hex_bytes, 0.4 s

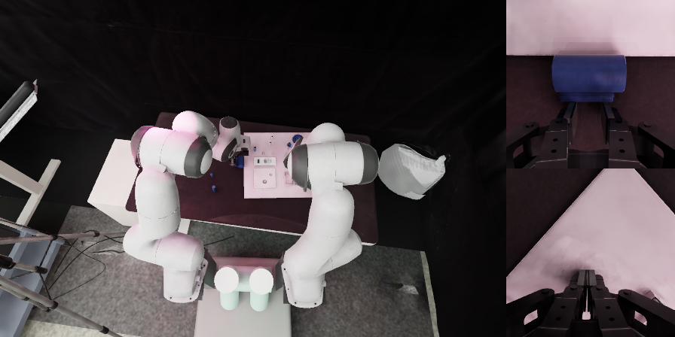R 302 1183 576, 0 100 0, -72 0 -70, 1. L -80 1183 667, 0 100 2, 3 2 -100, 24. Camera 1209, 2 88 47, 100 -2 0

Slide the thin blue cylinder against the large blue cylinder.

800800800800800800FEF817800800800800800B7D
